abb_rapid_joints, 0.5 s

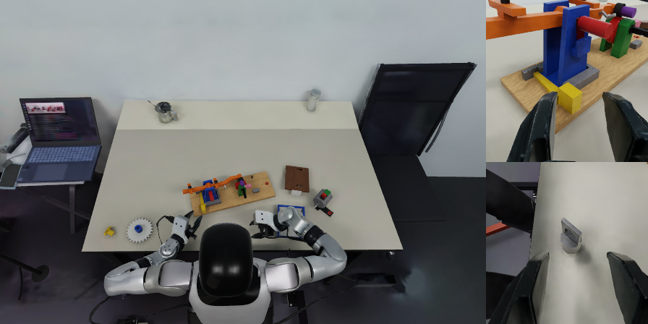R joints -33 -66 40 -15 32 18 54, 214 -79 62, -3 73 -68, 100 4 0, 44. L joints -5 72 -51 -18 -47 -30 18, 266 132 78, 87 -47 -18, -47 -88 0, 33. Camera -180 -18 1068, 57 -2 -82, 0 -100 2
T_ROB_R: MoveAbsJ [-32.7,-66.0,39.7,-15.2,32.3,17.6,54.0], vmax, fine, tool0;
T_ROB_R: g_MoveTo 43.6;
T_ROB_L: MoveAbsJ [-4.7,71.5,-51.2,-18.0,-46.6,-30.0,17.5], vmax, fine, tool0;
T_ROB_L: g_MoveTo 32.8;

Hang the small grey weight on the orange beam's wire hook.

T_ROB_R: MoveAbsJ [-33.2,-64.2,42.1,-13.7,29.2,15.8,55.2], vmax, fine, tool0;
T_ROB_R: g_MoveTo 45.2;
T_ROB_L: g_MoveTo 34.3;
